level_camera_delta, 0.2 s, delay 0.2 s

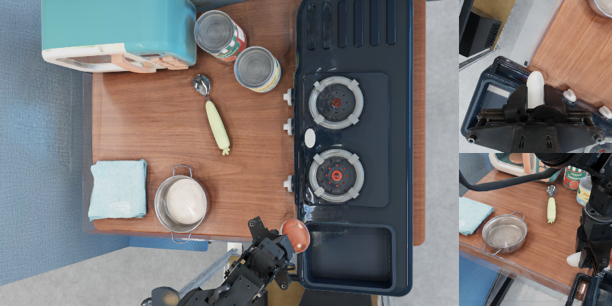R -119 642 -146, 2 100 3, -47 -2 88, 18. Camera 746, -28 96 -2, 96 28 0

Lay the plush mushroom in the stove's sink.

R552496486499503498486
